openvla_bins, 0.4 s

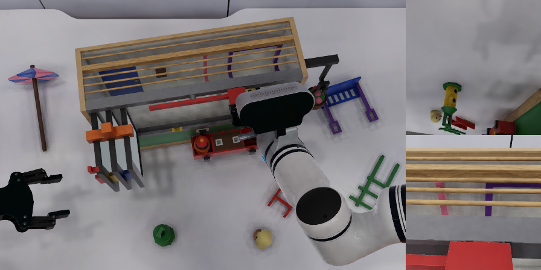R 80 -65 785, -19 -52 83, 97 -24 7, 28. L -234 99 730, 84 -6 54, -31 -87 38, 54. Camera 868, 0 -30 -96

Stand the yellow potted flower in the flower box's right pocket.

128 128 127 128 128 128 81 128 128 128 128 128 128 253
